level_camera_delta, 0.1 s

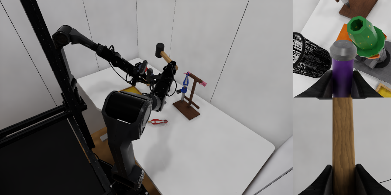R 118 361 622, 38 -24 89, 2 -96 -27, 22. L 4 538 751, 74 67 6, -33 44 -83, 17. Camera 696, 0 67 75, 100 0 0

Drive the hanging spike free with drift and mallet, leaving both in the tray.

R500500500500500500478 L480516518510507517483
